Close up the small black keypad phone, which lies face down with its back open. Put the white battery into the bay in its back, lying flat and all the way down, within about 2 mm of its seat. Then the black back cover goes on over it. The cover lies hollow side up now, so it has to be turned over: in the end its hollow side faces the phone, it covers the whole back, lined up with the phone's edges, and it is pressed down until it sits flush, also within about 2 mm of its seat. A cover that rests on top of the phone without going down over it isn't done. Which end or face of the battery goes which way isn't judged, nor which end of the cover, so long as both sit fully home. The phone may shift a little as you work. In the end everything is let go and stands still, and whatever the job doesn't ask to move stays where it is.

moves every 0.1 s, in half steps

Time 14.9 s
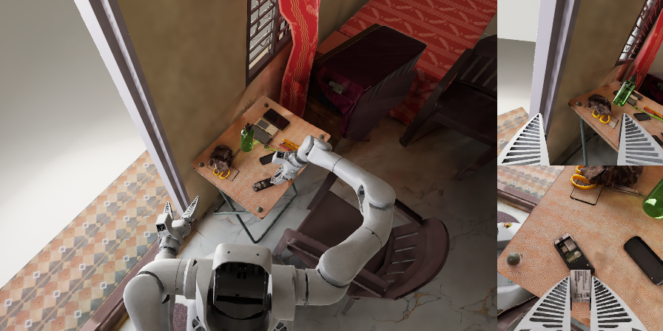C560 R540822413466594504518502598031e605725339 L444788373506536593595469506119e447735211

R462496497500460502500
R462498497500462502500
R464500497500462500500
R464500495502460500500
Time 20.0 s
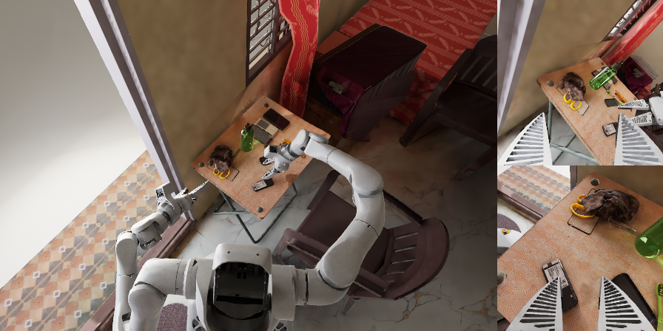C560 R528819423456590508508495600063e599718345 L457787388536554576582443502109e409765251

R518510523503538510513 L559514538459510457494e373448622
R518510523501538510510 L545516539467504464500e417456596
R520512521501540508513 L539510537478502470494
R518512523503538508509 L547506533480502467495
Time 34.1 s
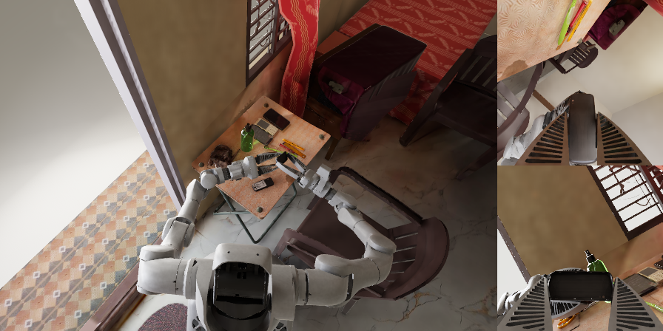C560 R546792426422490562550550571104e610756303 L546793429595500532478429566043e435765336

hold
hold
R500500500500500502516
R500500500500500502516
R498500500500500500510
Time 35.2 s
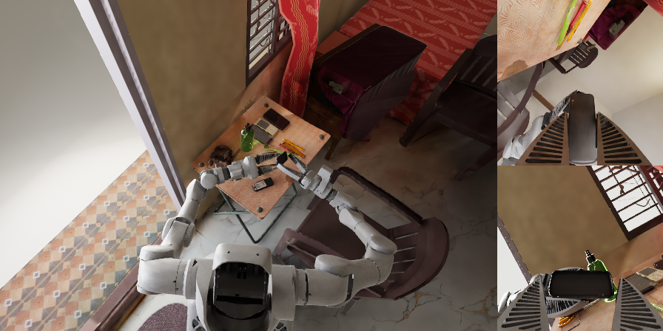C560 R549792424422490562550550571118e611756301 L546793429595500532478429566043e434765336

R547508462
R547508462 L494504496510504505500
R553506456 L489508493521510512500
R549506462 L488504497519508513500
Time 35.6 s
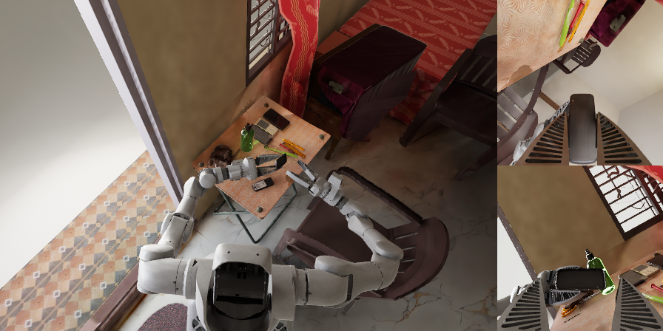C560 R558793416422490562550550571118e614754296 L545795427596503528484422561043e433761340

R527506482 L484500499523510512500
R510502495 L485506491529514516500e486444549
L478498498531514518500e483444545
L482498497531514518500
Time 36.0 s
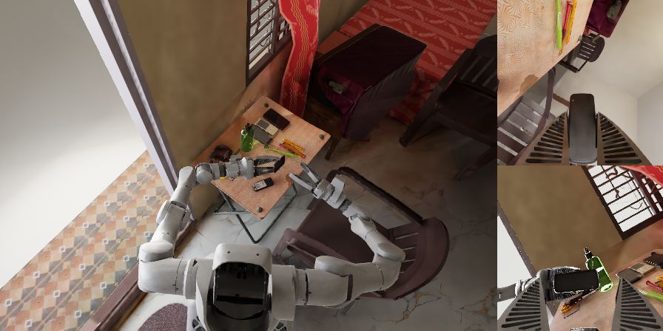C560 R561794414422490562550550571118e615754295 L543798424598509520499411546043e431752348

L478504500531512518500
L480498499531512516500
Re496508494 L481502493531514518500
Re496508494 L480504495533514518500
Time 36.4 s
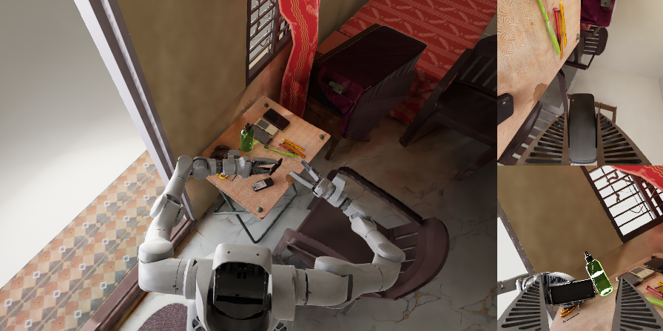C560 R561792415423489562550549571118e615754295 L540800422597518513515404524043e427747351

R495514492 L482506497533514518500
R498504500 L482506497531514518500
L482504497531514518500
L482504495533512518500e464480499
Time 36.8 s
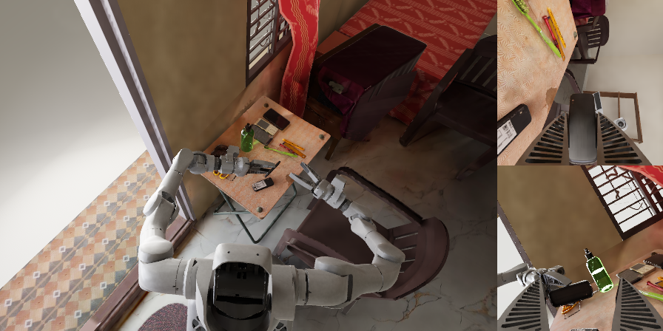C560 R561794414422490562550550571118e615754294 L537803419595529508529404500043e422744351

L481506493533512518500e462480497
L476500502533512518500
L480504499531514518500
L483506493531514518500
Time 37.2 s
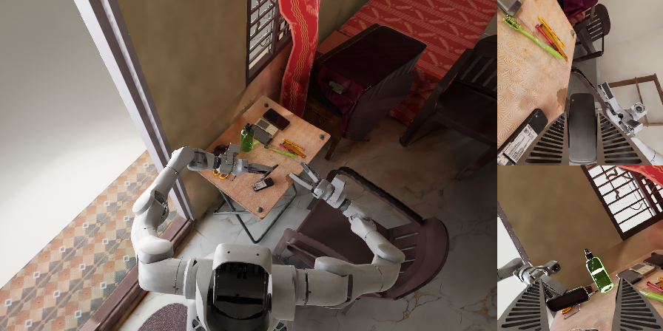C560 R561794414422490562550550571118e614755294 L533806417592539506540411476043e416740350

L483504493533514518500
L483510491531514518500
L483510489531514518500
L483510489531514518500
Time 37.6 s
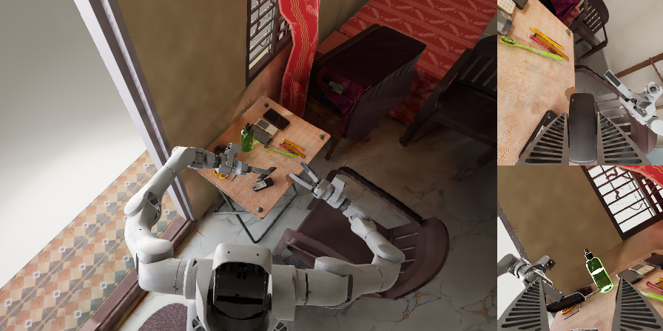C560 R561794414422490562550550571118e614755294 L530808415587549507547425453043e410739348

L483512489531514518500
L483512491531514518500
L483512491531514518500
L483512491531514518500
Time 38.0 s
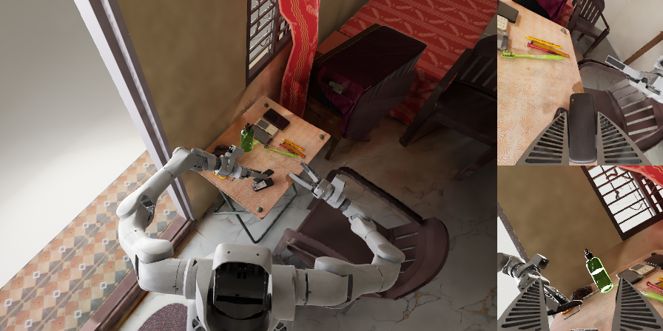C560 R561794414422490562550550571118e614755294 L526811413581558511549444433043e406737346

L483516489531514518500
L483520489531514518500
L483524489529514518500
L483526489529514518500
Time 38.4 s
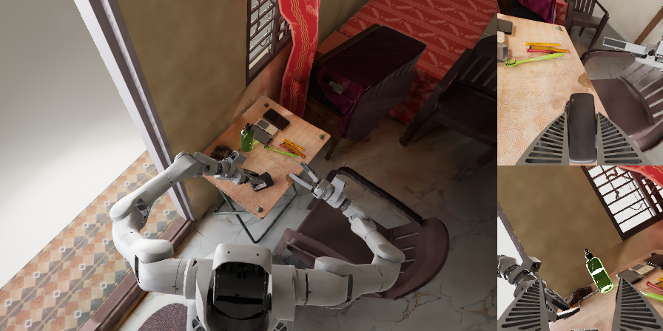C560 R561793414422490562550550571118e614755294 L522817411574566517548467418043e402736343

L485526491529512516500
L487524493525510514500
L489520493519510511500
L496508496510506505500
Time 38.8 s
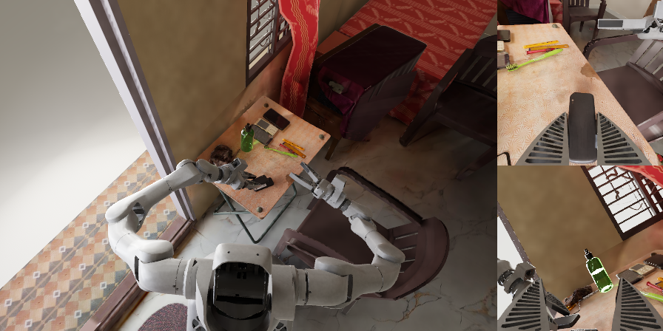C560 R561794414422490562550550571118e614755294 L519821410569569522544485411043e399735341

L498506494508504505500
L496510496510504505500
L496510494510504505500
L496508496508504505500
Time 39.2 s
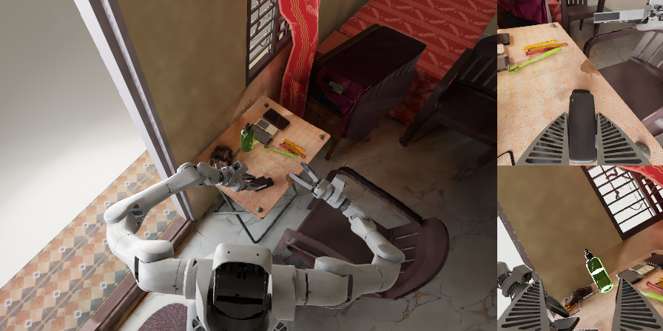C560 R561794414422490562550550571118e614755294 L518823410567570525542492410043e399736340

Re496508494 L498508496508506505500
Re496508494 L498508498510504505500e497510492
R498510494 L498504498508504503500e497510490
L500506494
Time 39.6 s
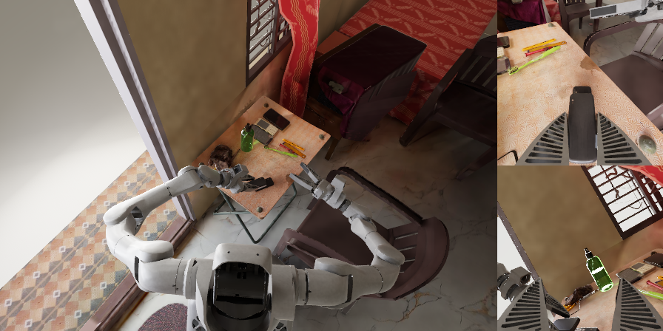C560 R561794414422490562550550571118e614755294 L517825409565571527540498408043e398737339

R502496502
hold
hold
hold
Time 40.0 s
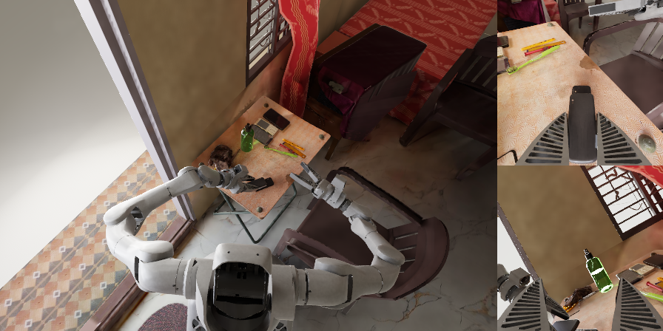C560 R561794414422490562550550571118e614756294 L517825409565571527540499408043e398737339

hold
hold
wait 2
L523502510
L544502519500498500500
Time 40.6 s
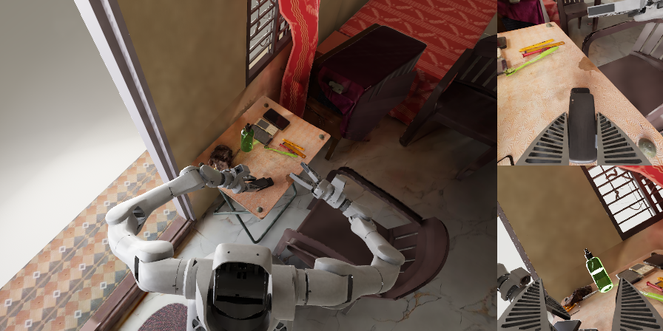C560 R561794414422490562550550571118e614756294 L520825410565571527539498408043e400738341

L533500516
L527502514
L527508518
L521504516
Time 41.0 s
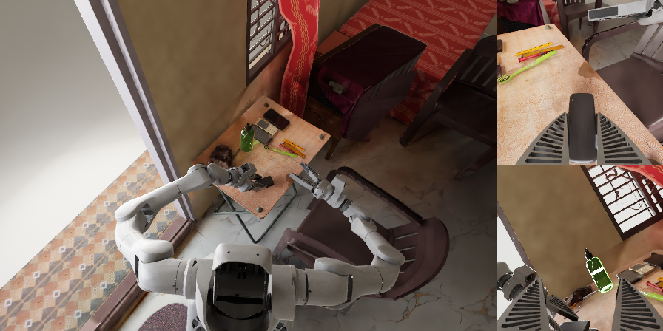C560 R561794414422490562550550571118e614756294 L527826412565571527540498408043e405740344

L511508511
L505516508
L502518506
L500518504
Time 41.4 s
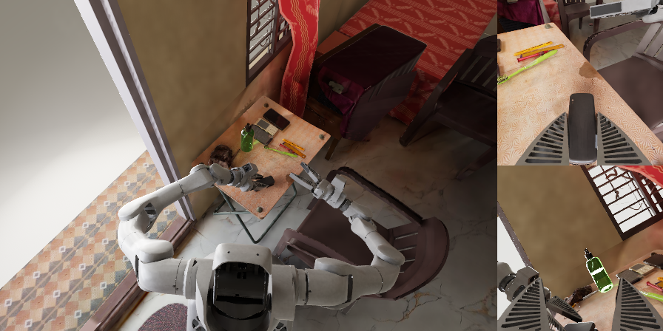C560 R561794414422490562550550571118e614756294 L528829414565571527540499408043e407741345

L498514502
L500512500
L500512500
L500510500
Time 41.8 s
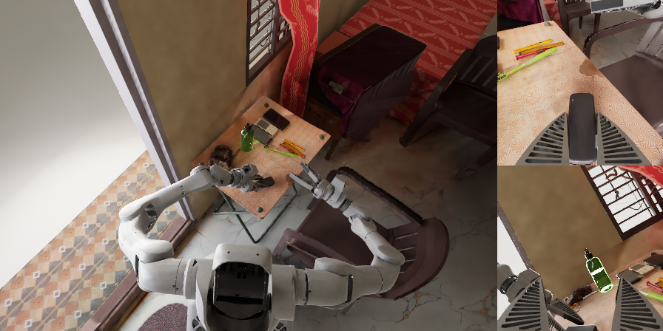C560 R561794414422490562550550571118e614756294 L528831414565571527540499408043e408742345

L498508500
L498510500
L498510500
L500510500
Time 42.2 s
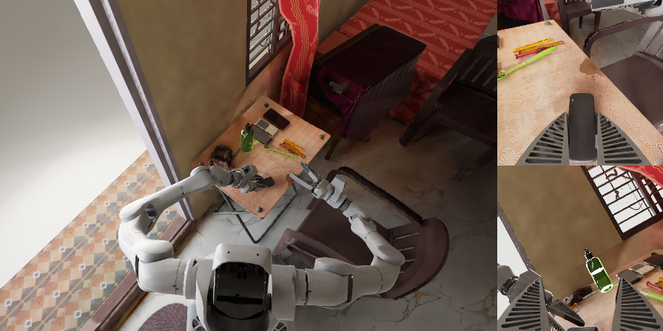C560 R561794414422490562550550571118e614756294 L528832414565571528540499408043e408742345

L500510500
L498510498
L498508498
L498504500
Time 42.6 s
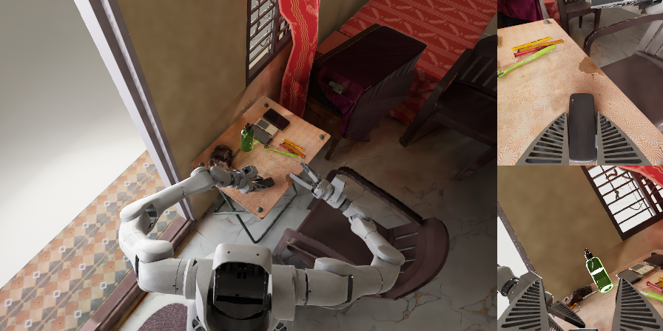C560 R561794414422490562550550571118e614756294 L528833413565571527540499408043e408742344

L498502502500500500514
L498502502500500500512
L498502502500500500506
hold
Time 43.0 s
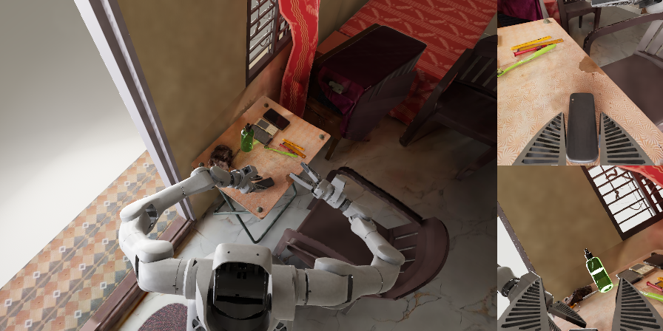C560 R561794414422490562550550571118e614756294 L528833413565571527540498408054e408742345

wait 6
L500486500
L500470500
L506466500
L508474499
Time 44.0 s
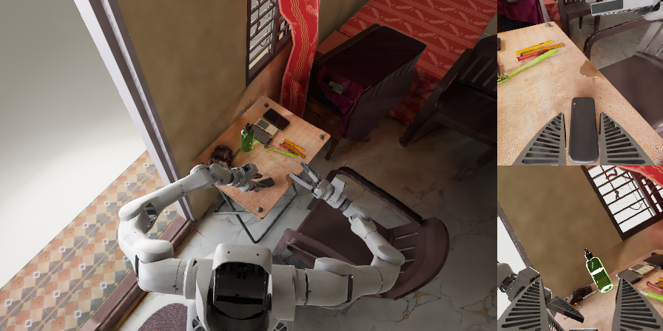C560 R561794414422490562550550571118e614756294 L527829414565571527540499408054e408741345

L514486499500498500492
L520494501500500500492
L516502497498500498484
L506508498498500500484
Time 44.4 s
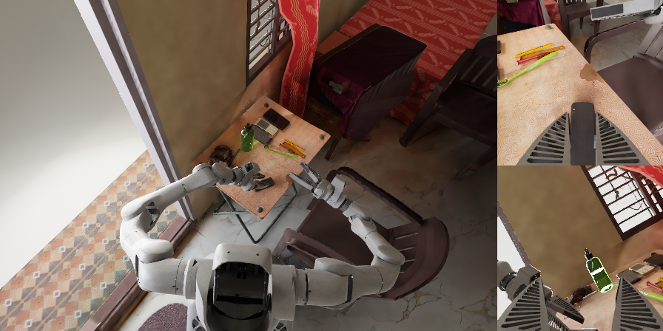C560 R561794414422490562550550571118e614756294 L530828415565571528540499409035e409741346

L504508496500500500484
L502506496500500500490
L502508498500500500495
L500510500
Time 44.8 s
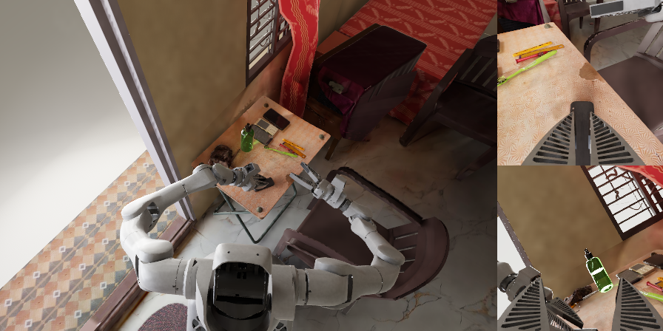C560 R561794414422490562550550571118e614756294 L530829414564571528540499408021e410742346

L502508498
L502506496
L502508496
L502508498
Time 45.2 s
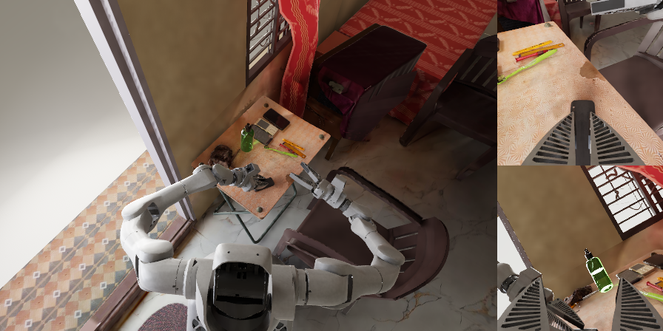C560 R561794414422490562550550571118e614756294 L530830415564571528540500408021e410742346

L502506496
L502506496
L502506496
L500506496
L500506494
L500504494
L500504496
L500504496
L500504496
L500504496
L500504496
L500504496
L500504496
L500504496
L500490496
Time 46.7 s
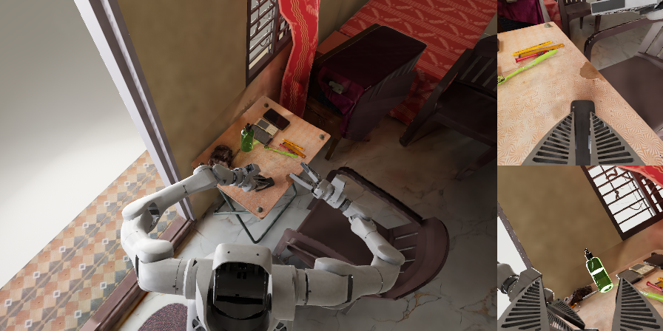C560 R561794414422490562550550571118e614756294 L530830415565571528540500408021e409742346

L500476496
L475466486500500498531
L456462481500500498531
L450474478498498500516
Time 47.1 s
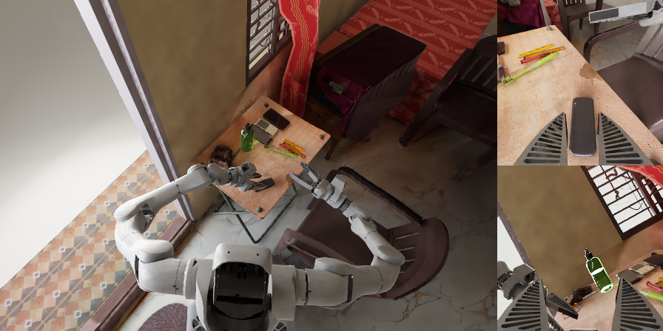C560 R561794414422490562550550571118e614756294 L525824412565571528540499408050e404739343

L471484484
L475488486500500500533
L475484486500500500533
L477484488498500498517
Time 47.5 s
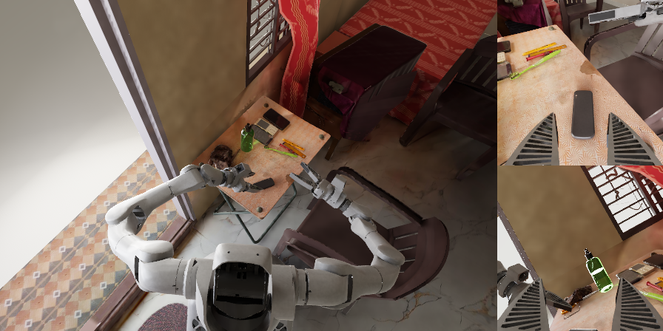C560 R561794414422490562550550571118e614756294 L519822410564571528540500409082e399737340

L483488489
L487488489
L491488491
L493490492
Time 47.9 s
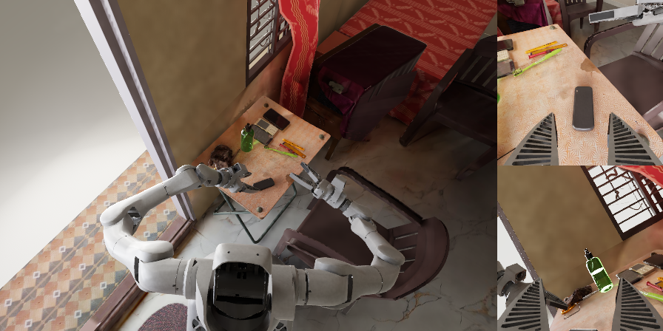C560 R561794414422490562550550571118e614756294 L515821409564571528541499409083e396735338

L497490492
L497488492
L495490492
L495492492
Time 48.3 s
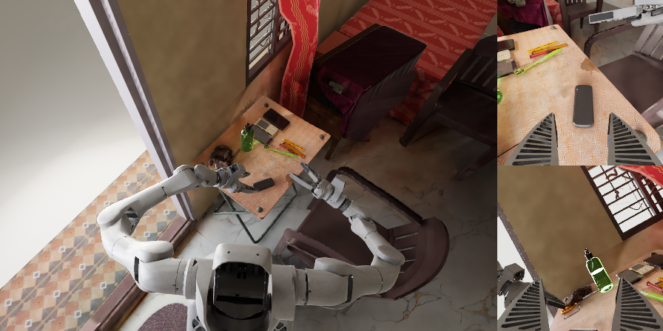C560 R561794414422490562550550571118e614756294 L514820408564571528541499409083e395734337

L502492494
L504492496
L506494496
L506494496
L506494496
L506494496
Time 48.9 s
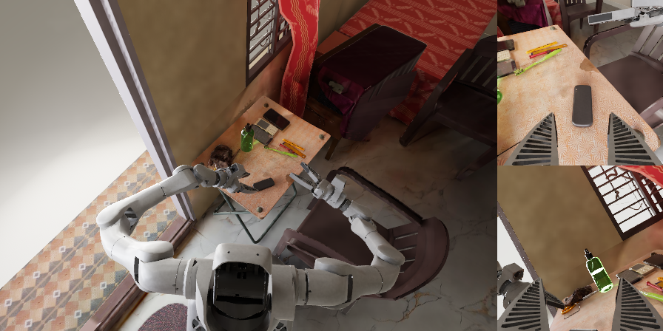C560 R561794414422490562550550571118e614756294 L514819407565571528540499409083e394734337

L504498498
L502498500
hold
hold
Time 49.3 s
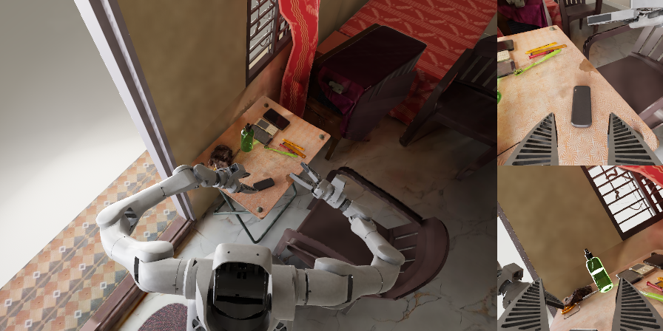C560 R561794414422490562550550571118e614756294 L514819407565571527540498409083e394734337

hold
hold
hold
hold
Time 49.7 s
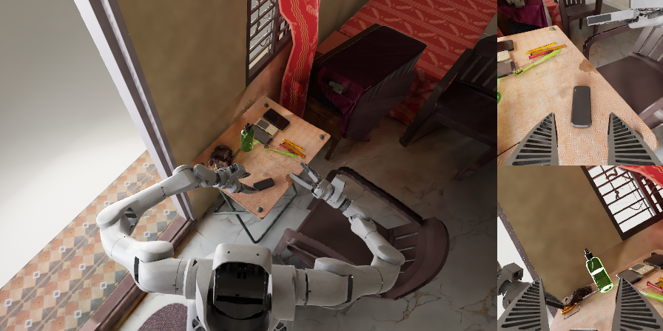C560 R561794414422490562550550571118e614756294 L514819407565571527540498409083e394734337

hold
hold
hold
hold
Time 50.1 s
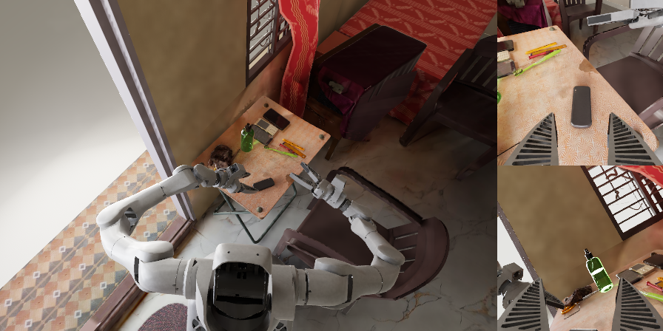C560 R561794414422490562550550571118e614756294 L514819407565571527540498409083e394734337

done
